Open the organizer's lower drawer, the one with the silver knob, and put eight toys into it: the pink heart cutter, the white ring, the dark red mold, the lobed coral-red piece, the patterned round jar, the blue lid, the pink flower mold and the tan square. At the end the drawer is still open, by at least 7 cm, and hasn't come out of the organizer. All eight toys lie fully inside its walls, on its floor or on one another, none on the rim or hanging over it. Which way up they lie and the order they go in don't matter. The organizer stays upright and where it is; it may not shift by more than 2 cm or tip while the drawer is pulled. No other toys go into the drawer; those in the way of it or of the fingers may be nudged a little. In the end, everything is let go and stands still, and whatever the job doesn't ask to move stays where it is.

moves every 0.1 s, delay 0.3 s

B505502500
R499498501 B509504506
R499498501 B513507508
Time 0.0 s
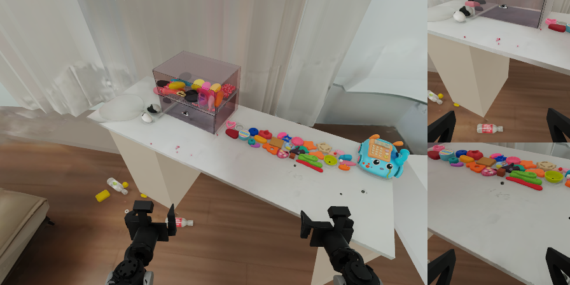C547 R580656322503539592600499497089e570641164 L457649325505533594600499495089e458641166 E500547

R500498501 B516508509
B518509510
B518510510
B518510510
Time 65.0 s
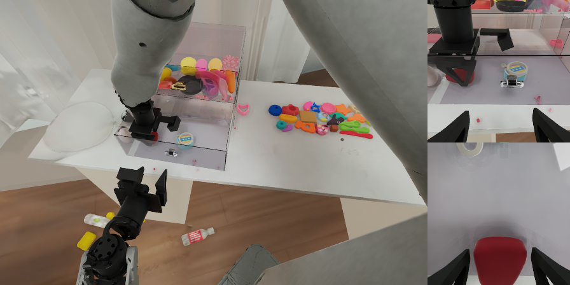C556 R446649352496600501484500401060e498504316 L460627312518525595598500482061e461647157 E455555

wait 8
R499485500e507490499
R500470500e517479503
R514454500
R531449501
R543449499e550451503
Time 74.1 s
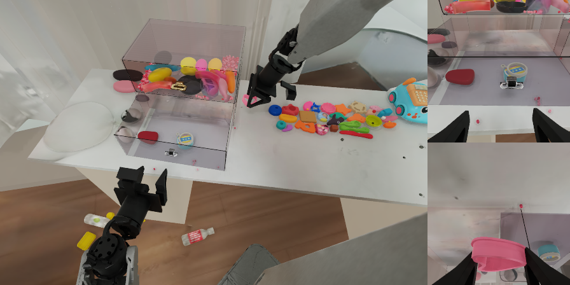C556 R527623371459591506484500401045e598485333 L460626312518525595598499482061e461647157 E455555

R501502500
R501502500
R500502500
R500502499
R501503499
R500502500
R500502500
R500502499
R501503499
R501503499
R500502499
R500502499
R500502499
R500502500
R500502500
R501502499
R500502499
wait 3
R501502500
hold
R498498486
R496494471
R494492464
R493489466
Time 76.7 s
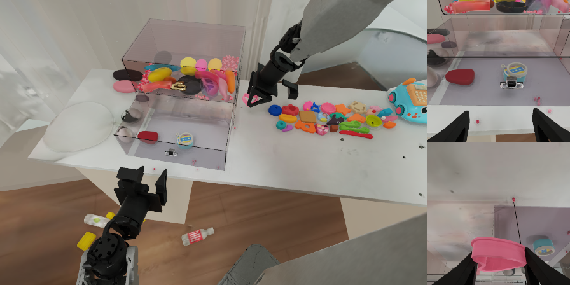C556 R527622370460591508483501401045e599481330 L460626312518525595598499482061e461647157 E455555

R494490467
R494490469
R487491470
R481491471
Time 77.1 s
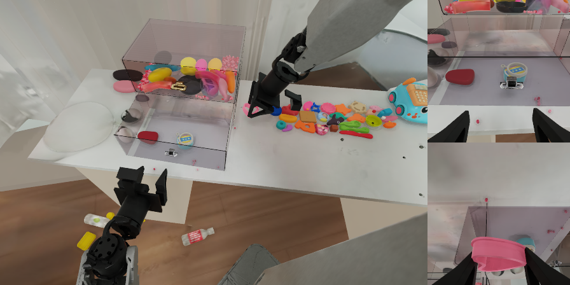C556 R525620355460591507482500402045e599478327 L460626312518525595598499482061e461647157 E455555

R480492473
R475496485
R468499497e486510513
R468503502e484512515
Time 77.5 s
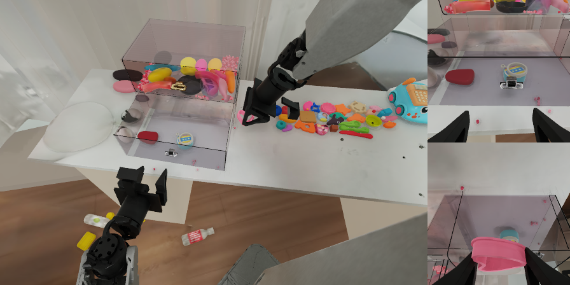C556 R518616344459591507483500402045e597475325 L460626312518525595598499482061e461647157 E455555

R470505504
R469506504
R470505506
R470505507
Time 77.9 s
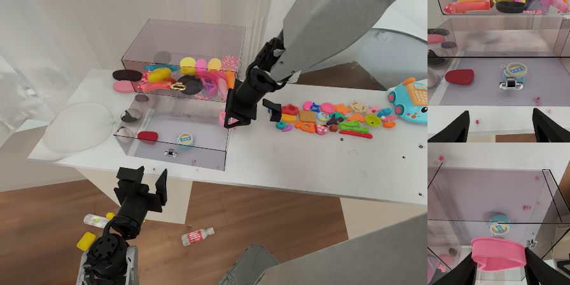C556 R505615342459591507483500401045e591477329 L460626312518525595598499482061e461647157 E455555

R467505507
R469506506
R469507506
R467507506
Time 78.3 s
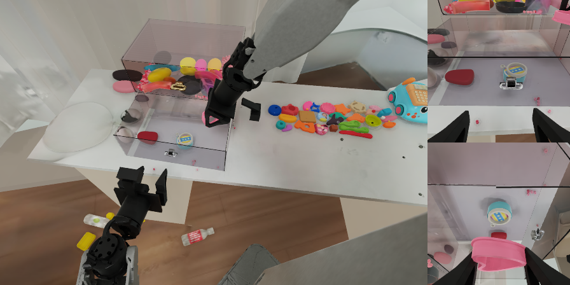C556 R491616345459591506483499401045e581480333 L460626312518525595598499482061e461647157 E455555

R470508507e475512509
R471513505e474516510
R472520505
R475524505
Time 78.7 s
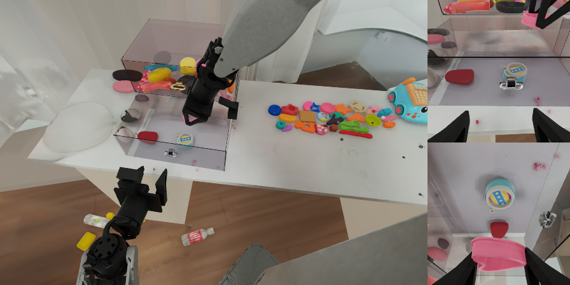C556 R478617347459591507484500401045e570484337 L460626312518525595598499482061e461647157 E455555

R479529503
R481533502
R483533502
R485534501e465518502
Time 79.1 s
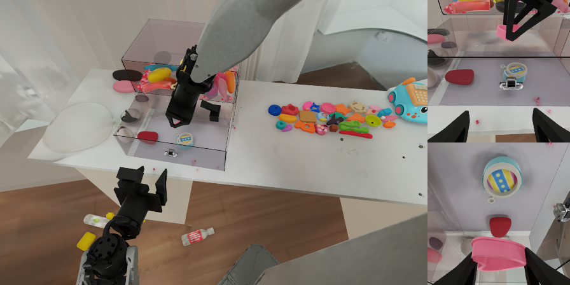C556 R468624350460591507483500401045e559491341 L460626312518525595598499482061e461647157 E455555

R486531502e465515499
R486525500
R489521499
R494512499
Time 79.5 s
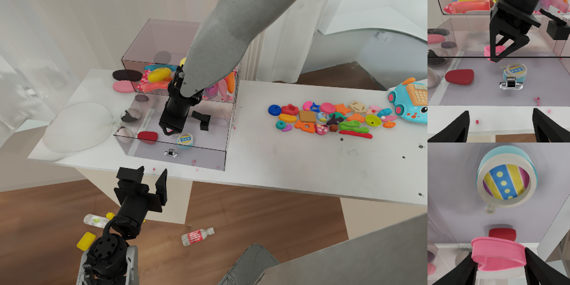C556 R462636351460591507483500402045e549498343 L460626312518525595598499482061e461647157 E455555

R497511500e482501494
R497511500e479500492
R496511499
R494509496
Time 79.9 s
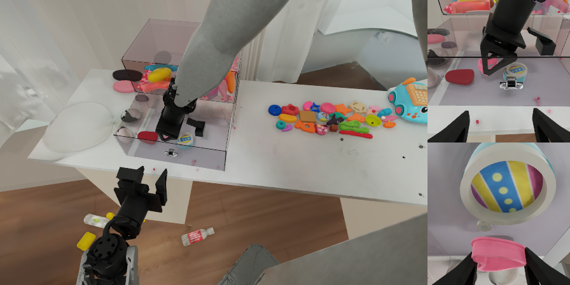C556 R459642351460591506482499402045e541502343 L460626312518525595598499482061e461647157 E455555

R498510498
R500509500e485501494
R500507500e483498491
R498505499
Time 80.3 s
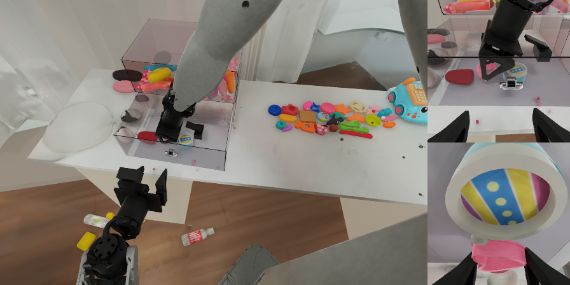C556 R458645350460591507484500401045e535502341 L460626312518525595598499482061e461647157 E455555

R493504496
R497504499500500500517
R499503499500500500517e493500496
R500502499500500500512e494499496
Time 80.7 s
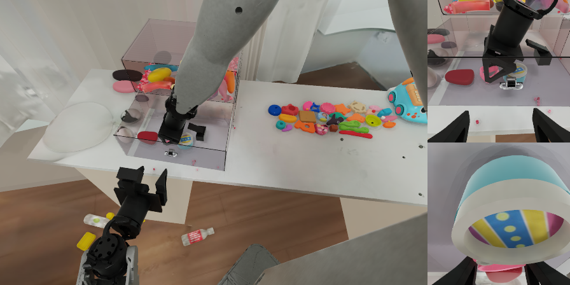C556 R458647351460591507483500401045e532502340 L460626312518525595598499482061e461647157 E455555

hold
hold
hold
hold
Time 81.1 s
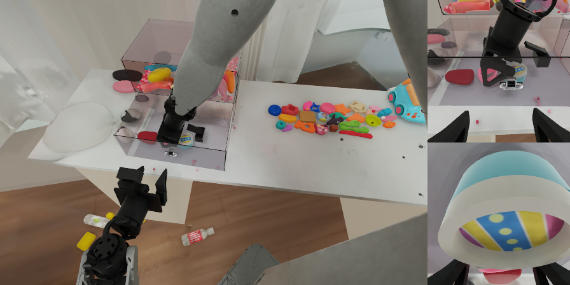C556 R458648351460591507483500402060e531501339 L460626312518525595598499482061e461647157 E455555

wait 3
R499482500
R499463500
R514449501
R529448498
R543451496
R546452496e550456480
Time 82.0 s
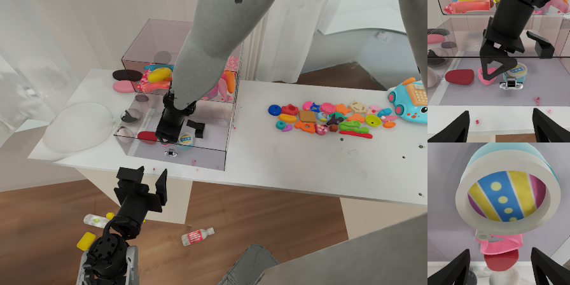C556 R458637350460591507483500401060e535494336 L460626312518525595598499482061e461647157 E455555

R541460493e545464481
R538467493500500500500e541470482
R533476494500500499500
R532488495500500498500
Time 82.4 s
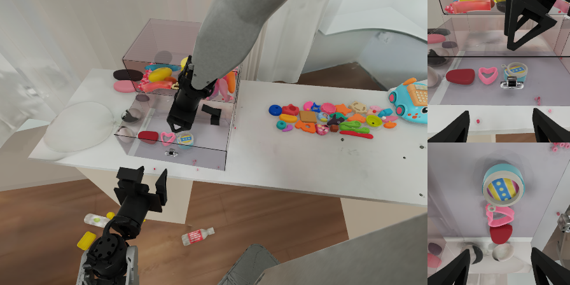C556 R474622349460591507483500402060e549479330 L460626312518525595598499482061e461647157 E455555

R534497494500500497500
R534501493499500497500
R533500493499500497500e525496497
R533499494499500497500e527496496
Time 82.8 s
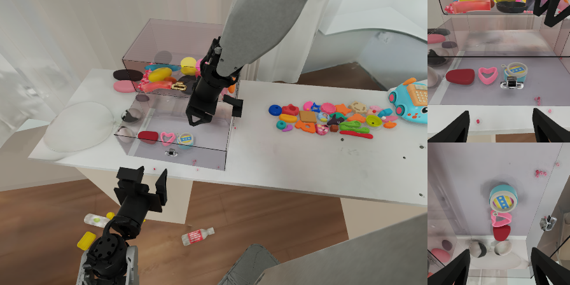C556 R489616347463593508482501402060e561471325 L460626312518525595598499482061e461647157 E455555

R532499494
R533500495500501497500
R534500494500501497500
R532500496499500497500
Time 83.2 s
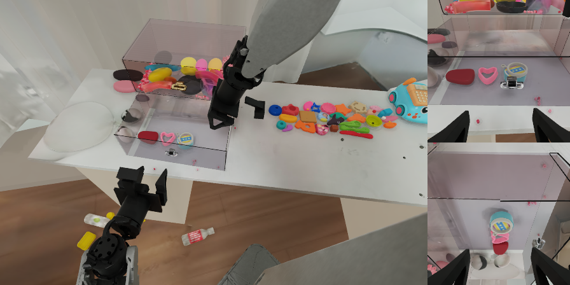C556 R503616344467594507482500402060e569469323 L460626312518525595598499482061e461647157 E455555

R531502503499500497500
R532504510499500496500
R530505511499501496500
R525506518500501496500e513506504
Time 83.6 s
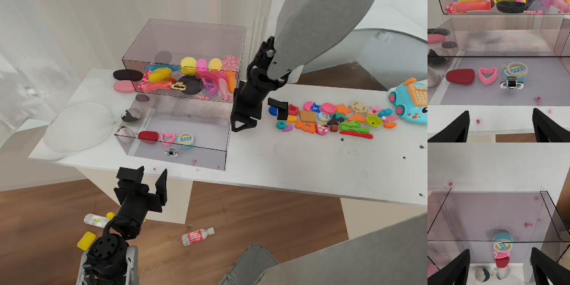C556 R516617343472596505481500402060e574466320 L460626312518525595598499482061e461647157 E455555

R523508524500500496500e512509507
R520508526499501497500
R522510527499501496500
R522512526499501496500
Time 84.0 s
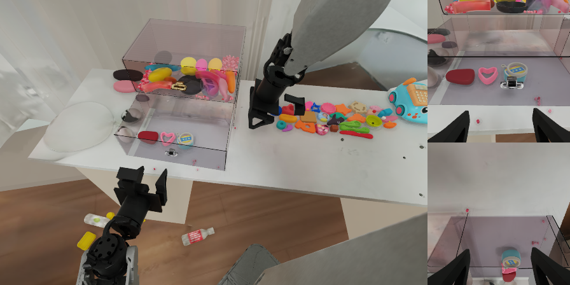C556 R527618349477597504481500402060e578467321 L460626312518525595598499482061e461647157 E455555

R521511525500501496500
R523511525499501495500
R523512526499500495500
R521511527499501496500
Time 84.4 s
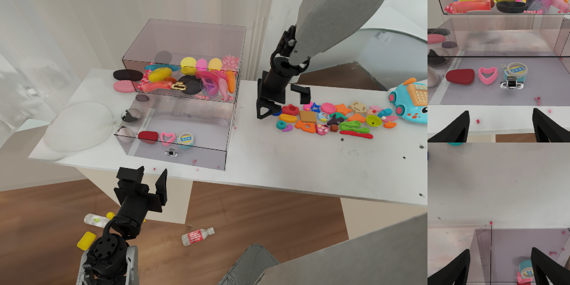C556 R536621360482598504480500402060e579470324 L460626312518525595598499482061e461647157 E455555

R522512526499501496500
R523512527499501495500
R523512526499501495500e504515512
R523512525499501495500e506516512
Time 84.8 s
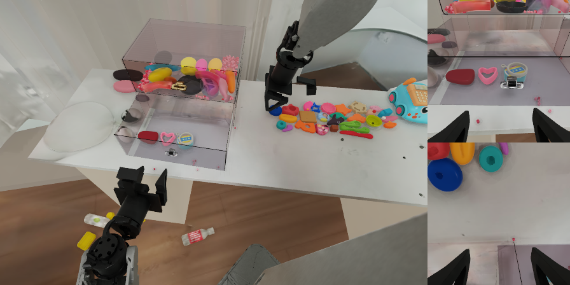C556 R544624370487599503479500402060e579473327 L460626312518525595598499482061e461647157 E455555

R523512525499501496500
R522512524499501496500
R519511521499501496500
R512508511
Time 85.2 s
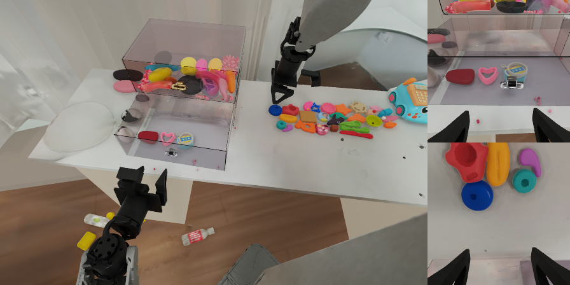C556 R552628381493600502478500402060e579478332 L460626312518525595598499482061e461647157 E455555

R506513503
R503517500
R503520498
R503518498
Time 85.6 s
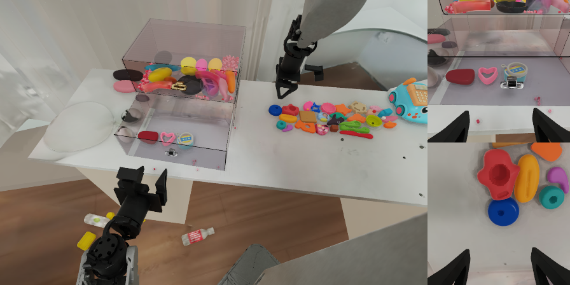C556 R557630387496600502477501403060e579482335 L460626312518525595598499482061e461647157 E455555

R502514499
R501512500
R501511501
R502510500
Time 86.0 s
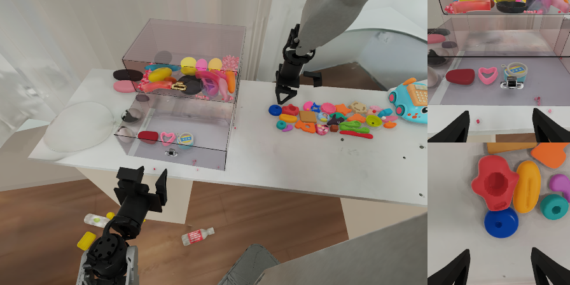C556 R558636385497600500477500403060e579485338 L460626312518525595598499482061e461647157 E455555

R502511499
R501509500
R501506500e507506503
R502503501e507504501
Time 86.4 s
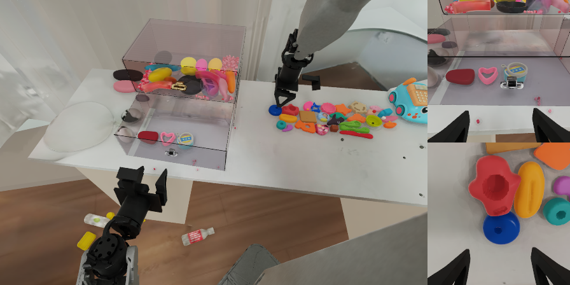C556 R558639386497600500477500403060e579488339 L460626312518525595598499482061e461647157 E455555

R501503501
R501501501
R501501501
R501501501
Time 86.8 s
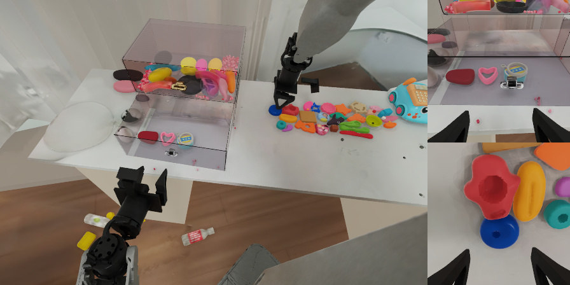C556 R558641385496600500477499403060e580489340 L460626312518525595598499482061e461647157 E455555

R501501501
R502501501
R502501501
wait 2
R499508501
R497515501
R498522499
R503525497
R504522497e511520509
R504518499e515518508
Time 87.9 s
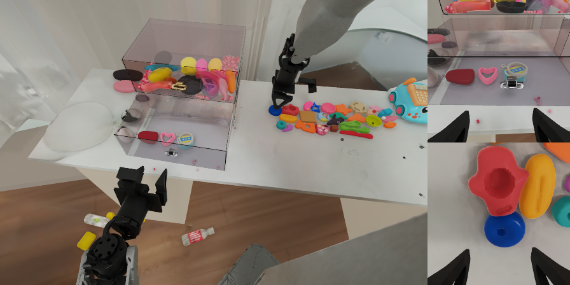C556 R556644387496600502478501402060e581492342 L460626312518525595598499482061e461647157 E455555

R502514498
R501510499
R501506499500500499494
R500504500500499500494e505505501
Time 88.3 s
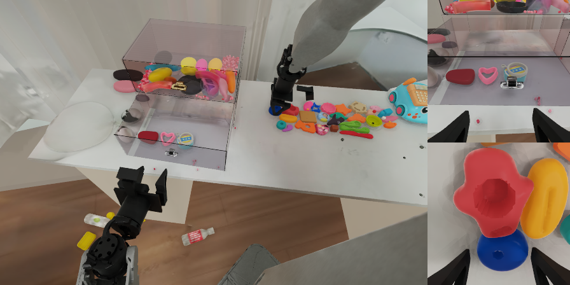C556 R557651386496600501477500403060e583497345 L460626312518525595598499482061e461647157 E455555

R501504499500499500488e506504501
R500503499499500501488
R501503498499501500488
R500502498500501500488
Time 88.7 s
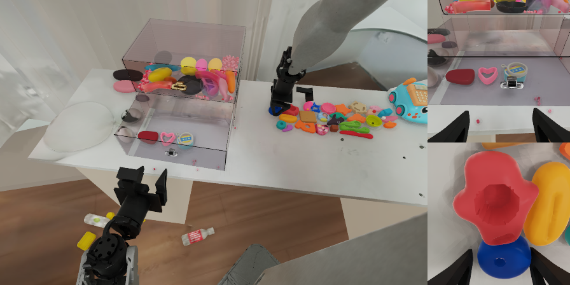C556 R557651386497600502478501402051e584498345 L460626312518525595598499482061e461647157 E455555

R500502498500500500494
R500502499500500500494
R500481498499500500494
R500460499499500500504
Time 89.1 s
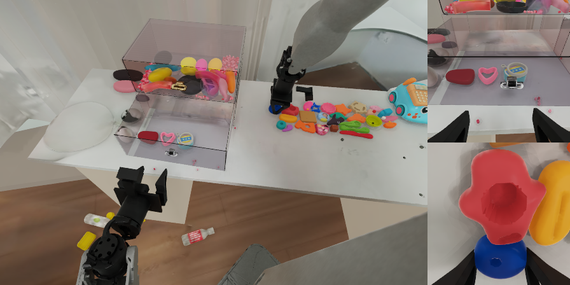C556 R558651387497600502478501402045e585498345 L460626312518525595598499482061e461647157 E455555

R487449489501498500500
R473449478502496501500
R468451469500495501500
R473454467500496501500
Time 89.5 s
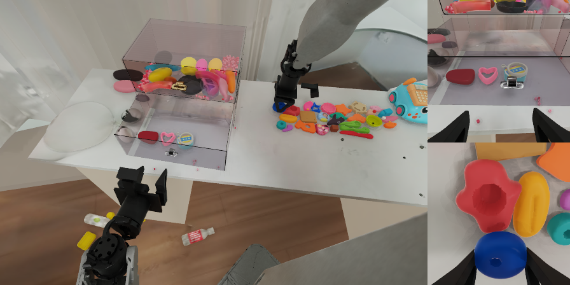C556 R559640385498600501477500403045e585490339 L460626312518525595598499482061e461647157 E455555

R484473482e502479481
R493490494
R501503499
R504505499
